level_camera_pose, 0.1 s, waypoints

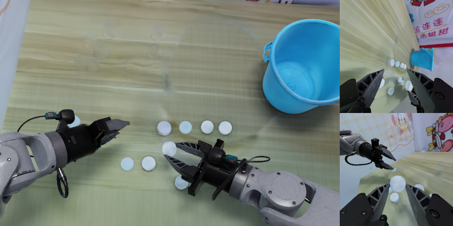R 11 757 132, -85 28 44, 52 32 80, 33. L -106 755 178, 70 60 39, 55 -80 23, 53. Camera 862, 1 96 28, 100 -1 0
R503689283415528544552532580033 L474689294570560539555420523053

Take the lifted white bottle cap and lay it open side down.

R502693282419538545557529577000 L467692297562567540565427521055
